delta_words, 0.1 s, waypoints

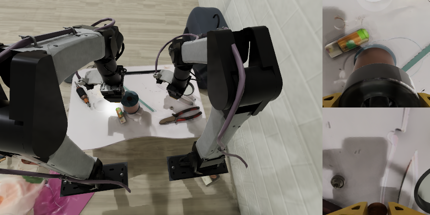R 104 591 337, 0 100 -2, 46 2 89, 14. L -132 521 300, 1 100 1, -2 -1 100, 55. Camera 650, 6 91 41, 100 -7 0

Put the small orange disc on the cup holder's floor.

R right 30 up 2 away 44 tipaway 1 ccw 3 close 14 L right 37 away 1 tipnear 1 cw 9 close 40
